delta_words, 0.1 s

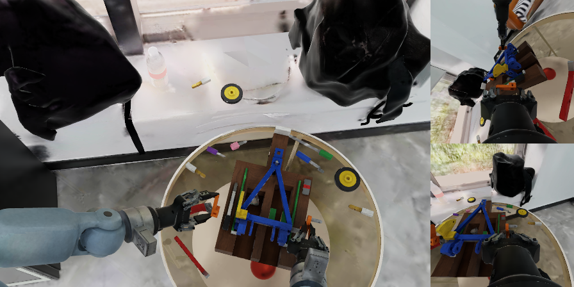R 230 1068 247, 19 66 73, 97 0 -26, 9. L -3 1073 299, 82 46 35, -17 76 -62, 63. Camera 1232, 0 92 40, 100 0 0

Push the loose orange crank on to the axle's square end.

R left 5 away 2 tipaway 0 close 9 L tipaway 0 close 41
